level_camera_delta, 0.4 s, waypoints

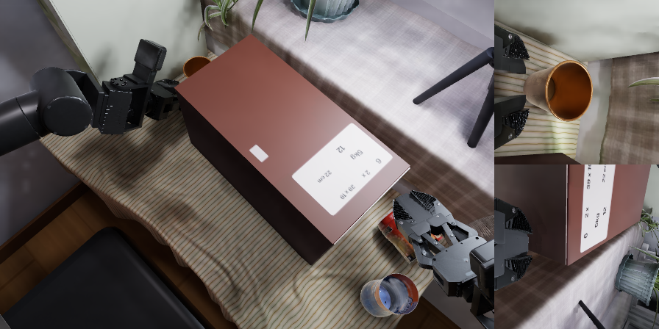R 275 597 199, -30 41 86, 88 -23 41, 0. L -147 731 526, 40 67 63, 84 0 -54, 27. Camera 768, 0 91 41, 100 0 0

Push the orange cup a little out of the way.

R500499499499502501500 L520500515499502500501
